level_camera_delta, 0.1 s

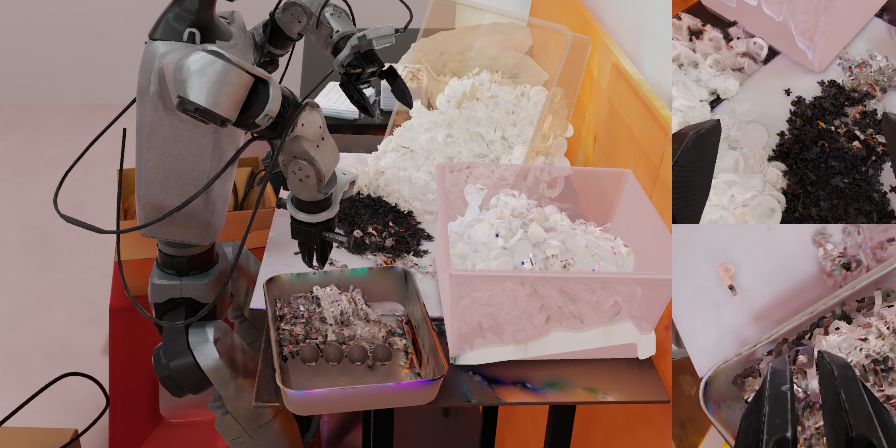R -27 626 1043, 2 96 27, 91 9 -40, 10. L 80 528 1333, 51 53 -68, -79 -2 -61, 70. Camera 698, 0 48 88, 100 0 0

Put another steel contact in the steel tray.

R512514477492476493490 L500500500500500500501
